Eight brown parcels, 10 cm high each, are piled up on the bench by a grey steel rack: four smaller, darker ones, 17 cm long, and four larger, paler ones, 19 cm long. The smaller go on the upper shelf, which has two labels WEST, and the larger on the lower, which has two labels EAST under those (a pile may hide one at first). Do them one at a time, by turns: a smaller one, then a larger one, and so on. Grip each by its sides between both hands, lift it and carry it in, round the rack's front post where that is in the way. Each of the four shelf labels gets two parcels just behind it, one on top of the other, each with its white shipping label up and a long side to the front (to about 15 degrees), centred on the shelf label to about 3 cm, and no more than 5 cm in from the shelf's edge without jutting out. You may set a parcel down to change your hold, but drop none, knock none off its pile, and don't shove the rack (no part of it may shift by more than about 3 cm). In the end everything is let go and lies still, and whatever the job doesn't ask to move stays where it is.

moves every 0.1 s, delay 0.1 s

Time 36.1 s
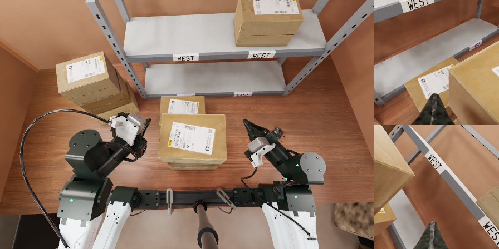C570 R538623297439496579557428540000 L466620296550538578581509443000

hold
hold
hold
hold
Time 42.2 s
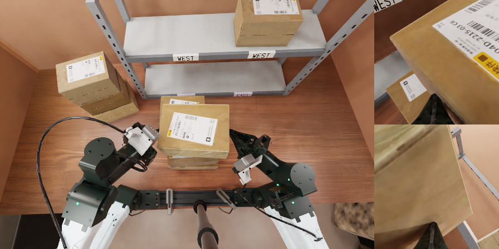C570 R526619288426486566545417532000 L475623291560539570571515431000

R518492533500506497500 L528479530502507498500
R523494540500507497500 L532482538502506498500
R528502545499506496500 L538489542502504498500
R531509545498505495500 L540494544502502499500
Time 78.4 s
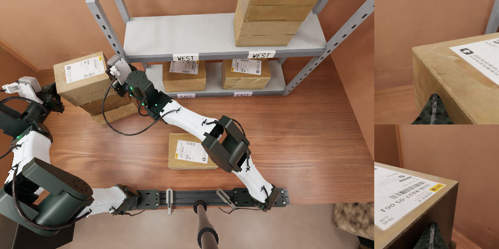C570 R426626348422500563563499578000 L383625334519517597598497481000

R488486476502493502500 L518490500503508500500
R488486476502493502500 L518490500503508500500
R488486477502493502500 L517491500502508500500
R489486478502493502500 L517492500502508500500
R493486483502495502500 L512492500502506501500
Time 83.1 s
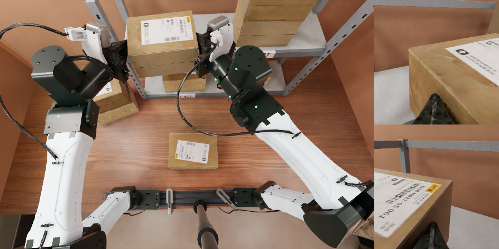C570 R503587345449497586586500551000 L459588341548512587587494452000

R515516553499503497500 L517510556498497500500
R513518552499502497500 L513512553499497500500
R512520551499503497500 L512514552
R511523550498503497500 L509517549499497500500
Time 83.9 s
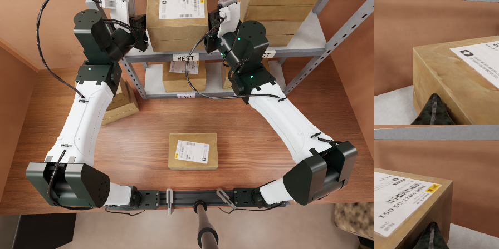C570 R511594368456497590590499544000 L466594369549513586587494451000

R509541530496504497500 L502535524496496501500
R509542525495503496500 L502535518496496501500
R509545521494504496500 L502537515496496501500
R522541523494509496500 L489536516495491501500
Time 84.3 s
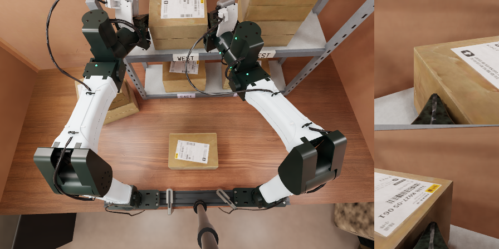C570 R511597373457495590590499543000 L467598373548512587587494452000

R535538527494514497500 L475535519494485501500
R543524522495515497500 L468521514496484501500
R551513516496515497500 L461509509497483502500
R551516511496516495500 L461509506496479503500
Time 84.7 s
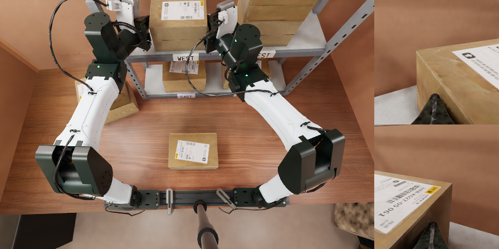C570 R512599373457496590590499543000 L466599374547512587588494453000

R550518505495516493500 L461509505496474504500
R550524501495516489500 L459509502496468505500
R549530499494517487500 L456514501494463507500
R550536490493516481500 L451522493492459508500
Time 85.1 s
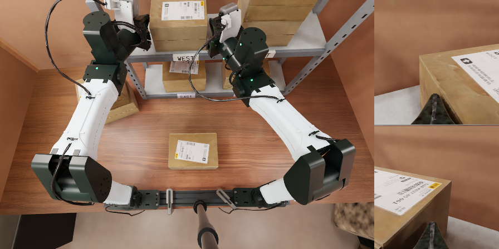C570 R514598367457498590590495543000 L466597371540514591592495460000

R551540483494516475500 L446526486491456510500
R551546469495513467500 L445536471488459510500
R548551460497509460500 L446541459487463510500
R545560453498504455500 L451552449485472508500
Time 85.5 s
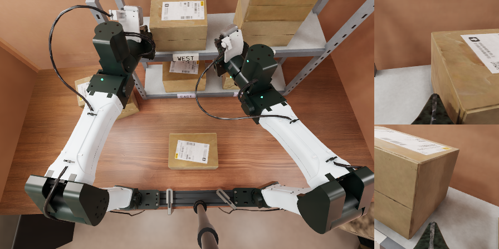C570 R518607353456512589586476545000 L463601362519524595598499481000

R543565451499501452500 L457559444484479506500
R540571451499497451500 L465569443482486504500
R536573452499494451500 L473575443481491502500
R534574455500491453500 L479580444480495501500
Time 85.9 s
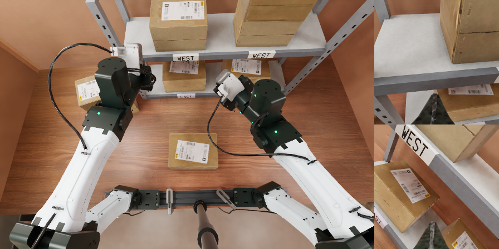C570 R523623329454531583563445555000 L460615340513539591599499486000

R533574456501489455500 L484582445480498500500
R532575458502487456500 L488583446480500499500
R530574458503485457500 L490584445479501499500
R529573461505483457500 L492584445480502499500
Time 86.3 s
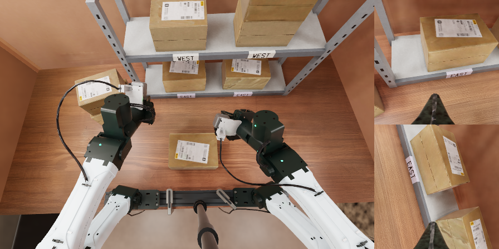C570 R526643309450547573523426563000 L461637320524554581597492477000

R528572464507481458500 L492582446481502499500
R526565472508482461500 L492575452483501500500
R525559478508484464500 L491568458484500501500
R521542488509488471500 L491547472489499501500
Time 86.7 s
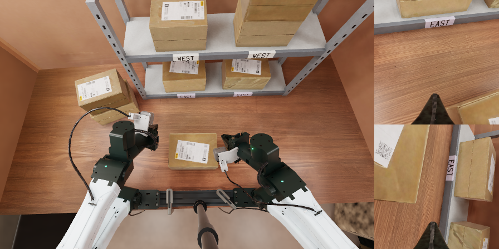C570 R527659293447556564480419555000 L465657302538564567592480467000

R518530494510492477500 L490531482493498502500
R519520502507499483500 L487520493496495504500
R521519507502505487500 L483520497496492506500
R523519510499509489500 L480523500495491507500
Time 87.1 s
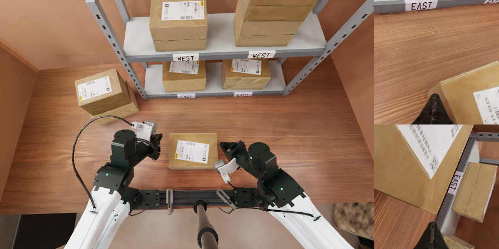C570 R526664288443555561460417539000 L468661295547563562588474460000

R523519510497510490500 L479524501494490508500
R523519511497511491500 L478524501494489508500
R523518511497511491500 L477524502495489509500
R521517510497511492500 L478521503495489508500
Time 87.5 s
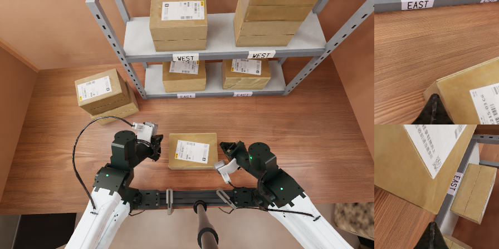C570 R527665288444556561458417538000 L468662294548563561587473459000

R516512508498509493500 L481514505497490508500
R512507505499506495500 L483508506499492506500
R508503504500504497500 L487504505501493505500
R504500502 L491502503501496504500
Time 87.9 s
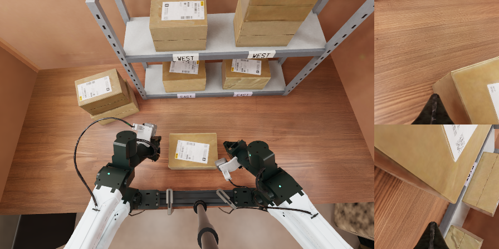C570 R531668290453561563456421543000 L465666295542568561590476465000

L495501502501498502500
L499499501
hold
hold
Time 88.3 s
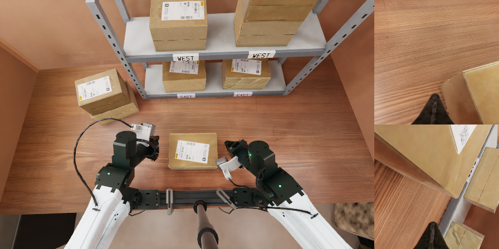C570 R532668290454561565456421543000 L463667295538569562592478468000

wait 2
R495504494499495498500 L505506493499503499500
R492508489499491495500 L509512486498506498500
R489514485500487493500 L513520479496509497500
R489519484500485491500 L519521474495512496500
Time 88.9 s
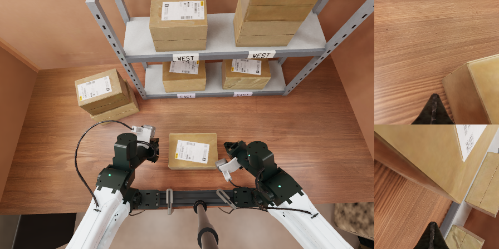C570 R531670289453563562452423542000 L463670293538570561592478468000

R491520487502485490500 L521519474496513495500
R492518490504486491500 L519516476496512495500
R493513495507488494500 L515510483498510496500
R494509498508490495500 L513505487499508496500
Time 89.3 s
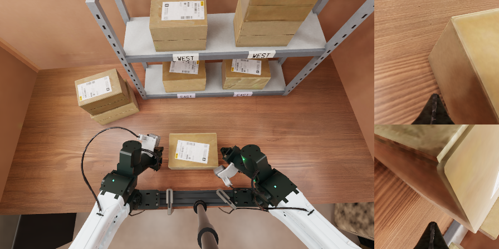C570 R528676285451566556440427533000 L467677285545572553588474461000

R495506500509492496500 L512502491500507496500
R495505500509492497500 L511502492500507496500
R494502500507495497500 L512501494499505497500
R491498501505496498500 L514500495499505498500
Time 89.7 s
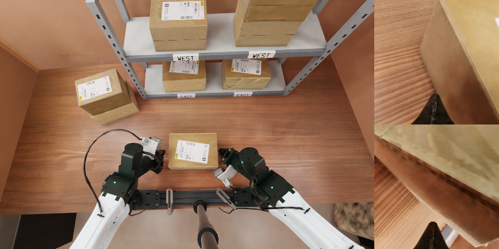C570 R527679284448564557435427523000 L469679283548571551586472457000

R488496502503498500500 L515499496499503498500
R489497502 L513501497
R480488498502495505500 L518494496499504495500
R470477495502490512500 L525487494500510490500
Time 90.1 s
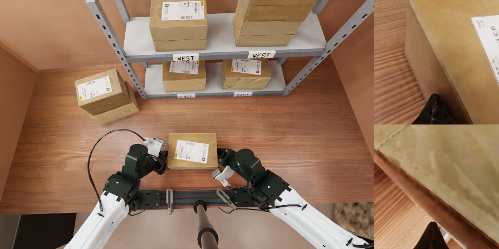C570 R524679285449563558433428518000 L472679282550571550585472455000

R473470495501491516500 L526477494501510487500
R476465494500492519500 L528467495501509485500
R479456496500493523500 L529457498501507481500
R481448499501494526500 L530449503501504479500
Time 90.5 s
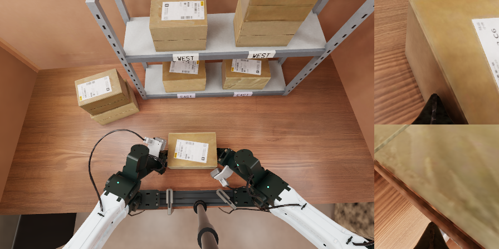C570 R524677285447561559436426519000 L472679283550570551585470458000

R485443504501495529500 L533440512502502475500
R487438508501494531500 L535438517500500473500
R493435515501494533500 L541436524498499470500
R497431520502493534500 L544436528496498468500
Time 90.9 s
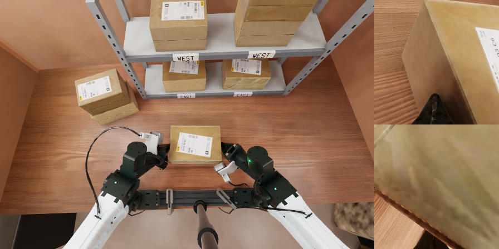C570 R528669290443549566454415524000 L476668289555560558583458464000

R502432525502491533500 L550438533494498466500
R505437527501489531500 L554441535493497465500
R508442531501487529500 L559447537491498466500
R509445532502485527500 L560451538490497467500
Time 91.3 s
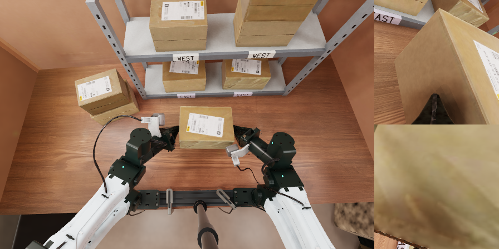C570 R538655305441532574482405526000 L487654303563543565572435474000

R508450530502483524500 L561454538492498469500
R507455528502483521500 L561456536494498471500
R502462523502482518500 L557462529495500475500
R498465519503482516500 L553467523496502478500
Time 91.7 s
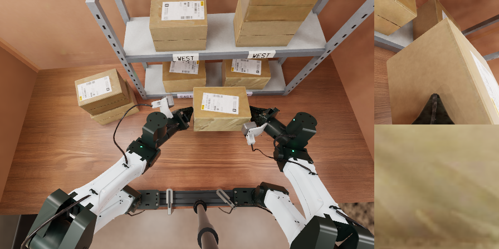C570 R551647321440521577501404527000 L500647319564531571555418487000

R490472510502482513500 L546470515498505481500
R485477503502482511500 L541473508499506484500
R486484498502486508500 L527478505500504489500
R490489496501490506500 L515481505501502493500
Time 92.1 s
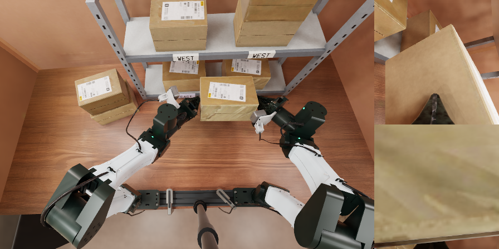C570 R556644328438515577510404527000 L505645327561526575545411495000

R488489494501490504500 L515480502503504494500
R488489495502490503500 L517479501504505495500
R488488496502491503500 L517480500504505496500
R488488496503491503500 L518480500504506496500
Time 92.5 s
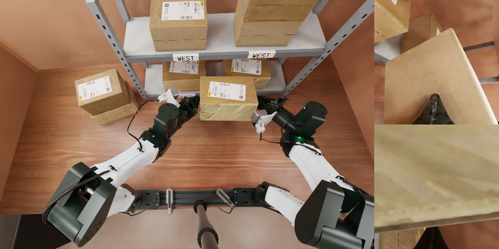C570 R556644328437515576511405528000 L505645328559526576543410498000

R489488496503491503500 L518480500504506496500
R489488496503491503500 L518480500504506496500
R489488496503492502500 L517482498503507496500
R488489496503492502500 L516488495502507497500
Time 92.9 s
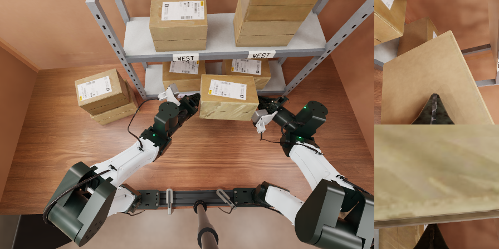C570 R556644328436514576512405528000 L505643329559524577542409496000

R491491496503493501500 L512495494500506498500
R492492496503494501500 L509500494499505499500
R492492496502494501500 L510500494499505499500
R492493497502494501500 L510500494499506499500
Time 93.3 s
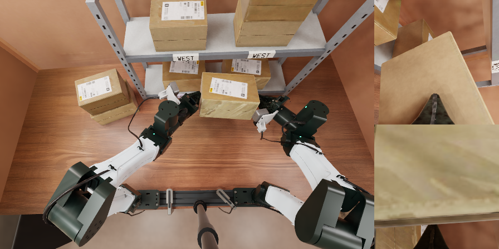C570 R556643329436514576512405527000 L505641330559522578541409495000

R492493497502494501500 L510500494499506499500
R492494496502494501500 L510500494499506499500
R492494496502494501500 L510500494500506499500
R492494496502494501500 L510500493500506500500
R492494496502495501500 L509500494499505500500
R492496496501495501500 L509500494499505500500
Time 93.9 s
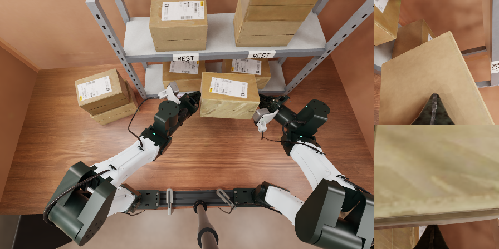C570 R556642329436513575512404527000 L505641330559522578541409495000

R492496496501495501500 L509499494500505500500
R492496496501495501500 L509499493500505500500
R492497496501495501500 L509500493500505500500
R493497496501495501500 L509500493500505500500
R492497496501495501500 L509500493499505500500
R492497496501496501500 L509500493499505500500
R492497496501496501500 L509499493500505500500
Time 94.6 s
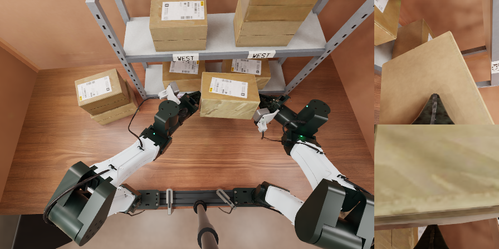C570 R556642329435513575512404527000 L505641330559522578541409495000

R492497496501496500500 L509499493500505499500
R492498496501496500500 L509500494500505500500
R492498496501496500500 L509500493500505500500
R499494498501497502500 L506499496499504497500
R506491499501498505500 L503498499499504495500
R511489504501498508500 L509496503498504492500
R514490509500497510500 L513495507497503490500
R520493516498497512500 L520494514497501488500
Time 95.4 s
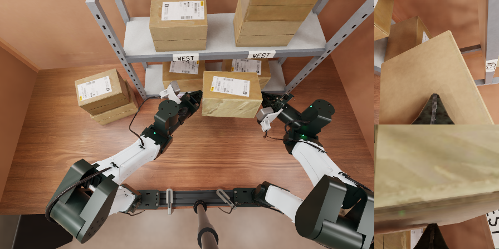C570 R559639330433507574515404523000 L507640331562519576536407494000

R525495520497498513500 L525492518498499486500
R530497526495498515500 L530493523497498485500
R531499529494498516500 L531496526496497485500
R530503533493499517500 L531499530496496485500
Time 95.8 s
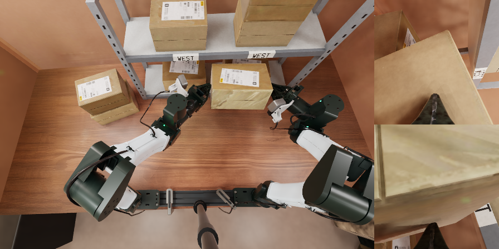C570 R567635337431497572524405519000 L516638338565511575522403495000

R530507534492500517500 L530501532497495485500
R527511538491502518500 L528506536497495485500
R526512541491504519500 L526509538497496485500
R518512541492507519500 L519511538496496484500
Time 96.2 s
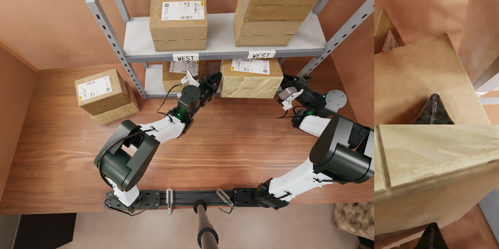C570 R577637349430489571534408519000 L526639350563501578506400496000

R513511541493511518500 L514511536496496484500
R507502539497516512500 L504511534497494488500
R502493538502519504500 L496510534497492491500
R503489535505519496500 L496506530498492495500
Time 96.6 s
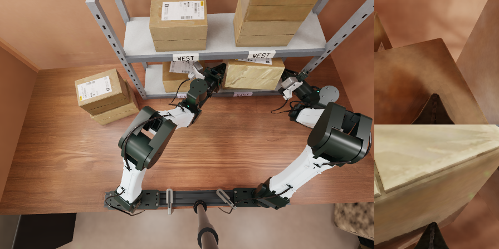C570 R582641360438485577549416523000 L531642363559493580492400498000

R506486532507518489500 L498505528498493499500
R510484527508516486500 L501505523498494502500
R510483522509514484500 L502505519499494503500
R509485518509512483500 L501507515499494504500
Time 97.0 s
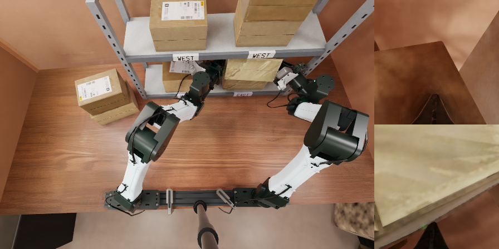C570 R583642369446490583546413519000 L532642372555492583489401498000

R508486515508511484500 L500509514499494505500
R508491513507510485500 L500512511500494506500
R507496511506509485500 L500513509500495506500
R506502510505508486500 L499517506500495507500
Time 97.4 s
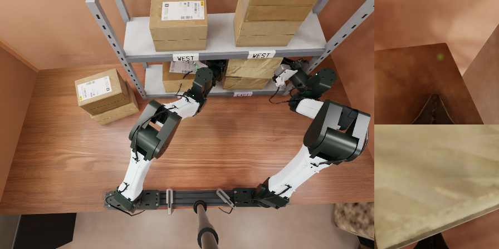C570 R584643373448494585536408515000 L533643375553493585491400498000

R506507509504508487500 L499518505499495507500
R505511508503507489500 L498518503499495506500
R505515508502507490500 L499518502500495506500
R519512509501512493500 L485516509499490505500
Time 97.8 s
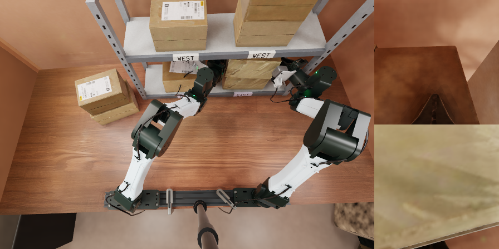C570 R585645374449498586526404513000 L533646376552495585495400497000

R532510510500517495500 L471515517499485504500
R539500505501519496500 L461501513500484503500
R546493499502520496500 L452492509500484502500
R545494494503523492500 L450494503498484504500
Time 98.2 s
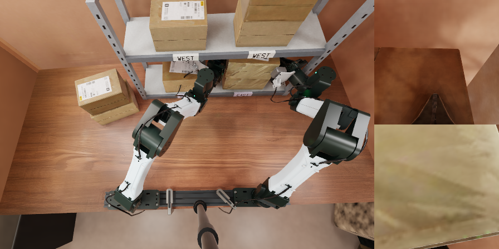C570 R586646374451498587522403511000 L533647376551495586496400497000

R543495490504526489500 L450492498498484505500
R539497484505529485500 L445489494498484506500
R540498479506531483500 L440493490497483507500
R541502471505533482500 L430498484496483508500
